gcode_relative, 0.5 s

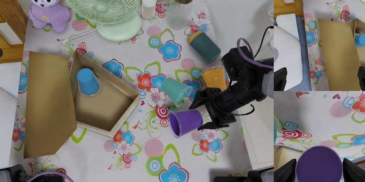R 191 -169 92, -17 54 -82, -96 -29 1, 58. L 269 352 308, 45 0 -89, 1 -100 1, 90. Camera 2 6 712, 40 0 -92, 0 -100 0

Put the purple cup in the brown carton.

T1 G91 G1 X2.1 Y6.3 Z5.9 A0.2 B-2.2 C1.6 S57.4
